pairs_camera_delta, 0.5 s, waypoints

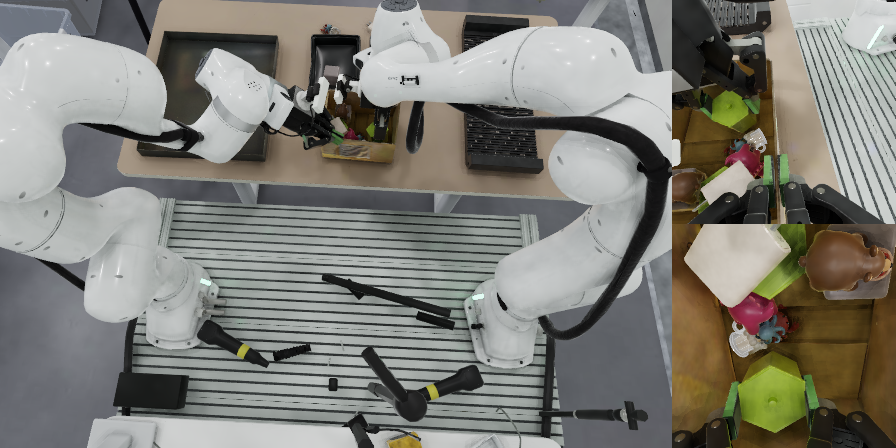R 109 -232 1083, -3 52 85, 11 -85 52, 49. L 3 -208 1026, 76 31 57, -13 93 -34, 3. Camera 988, 0 -34 -94

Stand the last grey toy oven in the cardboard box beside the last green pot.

R: position x=+0 y=-2 z=-3 rotation rx=+0.1 ry=+0.1 rz=-0.1 grip=+15 | L: position x=+0 y=+0 z=+0 rotation rx=+0.4 ry=+0.3 rz=+0.8 grip=-3
